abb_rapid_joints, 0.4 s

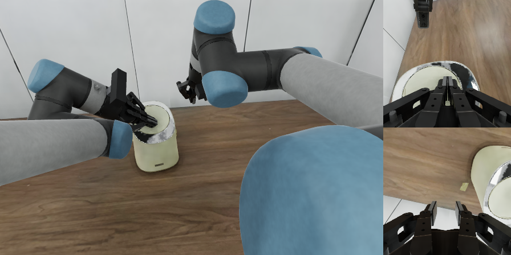R joints -177 -93 113 -132 -89 169, 525 -89 213, 38 3 -93, -23 97 -6, 30. L joints -200 -84 125 -161 -129 65, 484 51 169, 16 -73 -67, -97 1 -24, 1. Camera -116 11 707, 72 -9 -69, -12 -99 1
T_ROB_R: MoveAbsJ [-177.2,-93.1,112.9,-131.8,-89.4,169.1], vmax, fine, tool0;
T_ROB_R: g_MoveTo 29.8;
T_ROB_L: MoveAbsJ [-199.7,-84.4,124.7,-160.8,-129.2,65.5], vmax, fine, tool0;
T_ROB_L: g_MoveTo 1.3;

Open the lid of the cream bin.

T_ROB_R: g_MoveTo 29.4;
T_ROB_L: MoveAbsJ [-199.5,-83.3,125.1,-161.9,-129.4,65.6], vmax, fine, tool0;
T_ROB_L: g_MoveTo 0.2;
